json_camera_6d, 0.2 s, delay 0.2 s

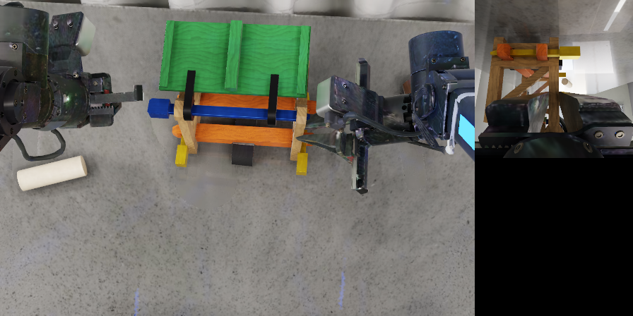R 89 -33 793, -85 10 52, -10 93 -35, 14. L -154 -68 758, 37 -7 92, -93 2 38, 0. Camera 834, 0 -35 -94
{"right": {"position": [0.089, -0.033, 0.793], "rotation": [0.523, 0.346, 0.779, -0.102, 0.933, -0.346], "gripper": 0.014}, "left": {"position": [-0.154, -0.068, 0.758], "rotation": [0.050, 0.997, 0.059, -0.926, 0.025, 0.376], "gripper": 0.000}}

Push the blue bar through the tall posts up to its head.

{"right": {"position": [0.095, -0.030, 0.804], "rotation": [0.477, 0.355, 0.804, -0.104, 0.931, -0.349], "gripper": 0.000}, "left": {"position": [-0.154, -0.067, 0.758], "rotation": [0.050, 0.997, 0.060, -0.926, 0.024, 0.377], "gripper": 0.000}}
